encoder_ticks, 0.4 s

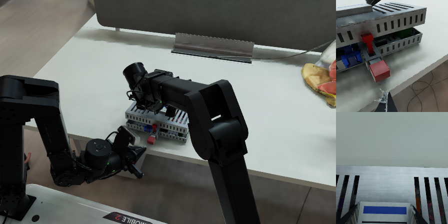R joints 48 123 99 -36 31 43, 406 32 74, 63 -2 -77, -4 -100 0, 54. L joints -57 109 15 74 -25 -6, 262 48 16, 82 -47 -32, -50 -87 -1, 0. Camera -213 -181 690, 68 21 -70, 30 -95 0
2590,3451,3174,1633,2396,2540,54,1400,3287,2216,2893,1768,1978,0

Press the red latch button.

2615,3420,3052,1793,2468,2516,13,1395,3281,2211,2895,1781,1973,0
